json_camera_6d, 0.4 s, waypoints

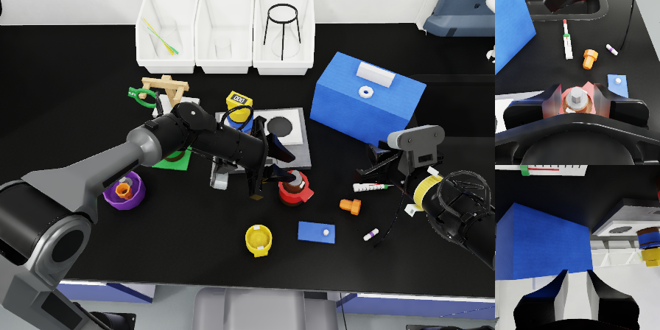R 251 -31 646, -25 -49 83, -96 21 -17, 22. L 77 5 643, 82 31 48, -6 88 -47, 37. Camera 697, -4 -48 -87
{"right": {"position": [0.251, -0.031, 0.646], "rotation": [0.092, 0.845, 0.526, -0.963, 0.210, -0.168], "gripper": 0.022}, "left": {"position": [0.077, 0.005, 0.643], "rotation": [0.570, -0.360, -0.739, -0.056, 0.880, -0.472], "gripper": 0.037}}

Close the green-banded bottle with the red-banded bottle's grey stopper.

{"right": {"position": [0.251, -0.031, 0.646], "rotation": [0.091, 0.845, 0.526, -0.964, 0.208, -0.167], "gripper": 0.022}, "left": {"position": [0.085, 0.016, 0.658], "rotation": [0.576, -0.359, -0.734, -0.064, 0.876, -0.478], "gripper": 0.036}}
